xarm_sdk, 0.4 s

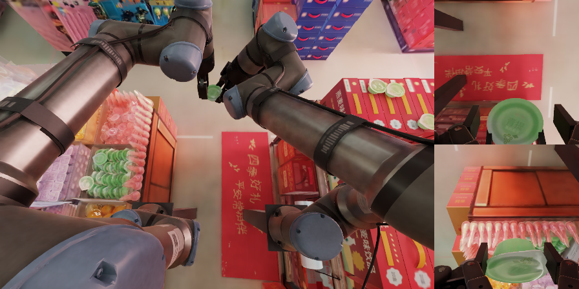R 470 6 430, -1 50 -87, -100 -1 0, 59. L 470 53 462, 0 0 -100, 100 1 0, 77. Camera 74 -6 1017, 32 2 -95, 2 -100 -2
right.set_servo_cartesian([470.2, 6.3, 430.4, 179.8, 30.1, -89.6])
right.set_gripper_position(576)
left.set_servo_cartesian([470.2, 53.2, 462.2, -180.0, -0.2, 90.4])
left.set_gripper_position(746)

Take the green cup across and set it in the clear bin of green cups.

right.set_servo_cartesian([470.4, 6.5, 430.7, 179.7, 30.1, -89.6])
right.set_gripper_position(442)
left.set_servo_cartesian([469.5, 42.7, 449.2, -180.0, -0.2, 90.4])
left.set_gripper_position(850)
